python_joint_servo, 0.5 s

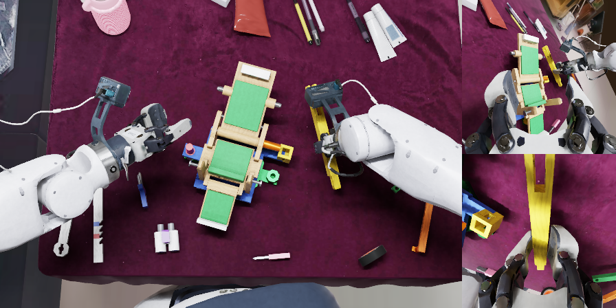R joints -10 -44 -18 -92 11 27 48, 451 -173 70, 19 19 -96, 30 -94 -13, 21. L joints 3 -25 34 -114 -27 -9 12, 445 128 252, 60 -73 -33, -41 -63 66, 70. Camera 118 21 1326, 24 0 -97, 2 -100 0
right.servo_j([-0.180, -0.762, -0.315, -1.608, 0.193, 0.471, 0.836])
right.gripper.move(0.021)
left.servo_j([0.053, -0.431, 0.592, -1.990, -0.469, -0.164, 0.207])
left.gripper.move(0.070)

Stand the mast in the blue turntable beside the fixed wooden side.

right.servo_j([-0.325, -0.435, -0.227, -1.835, -0.068, -0.059, 0.358])
right.gripper.move(0.000)
